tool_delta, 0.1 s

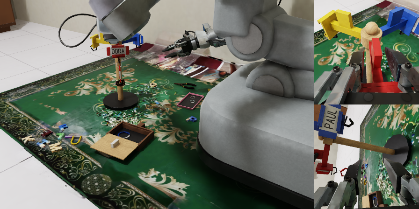R 36 463 1354, -95 32 -6, 28 89 37, 36. L -172 366 1243, -9 46 88, 99 -1 10, 32. Camera 696, 0 48 88, 100 1 0

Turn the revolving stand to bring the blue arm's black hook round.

R487523485490492487499 L499485501493499505501
